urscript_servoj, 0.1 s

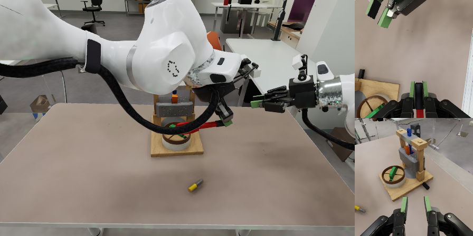R joints 70 -73 -76 -158 -32 161 -42, 466 -277 221, 42 79 -44, 88 -47 0, 28. L joints -105 -1 50 -119 -15 147 33, 352 -151 229, 12 -50 -86, -97 -25 1, 16. Camera -78 -1 563, 79 -2 -61, -1 -100 3
servoj([1.2163, -1.2722, -1.3278, -2.7642, -0.5583, 2.8044, -0.7263]) # right
rq_move(167) # right
servoj([-1.8386, -0.0207, 0.8671, -2.0727, -0.2695, 2.5585, 0.5843]) # left
rq_move(205) # left

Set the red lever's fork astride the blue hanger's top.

rq_move(169) # right
servoj([-1.8071, 0.0067, 0.8902, -1.9595, -0.3062, 2.4388, 0.6500]) # left
rq_move(255) # left
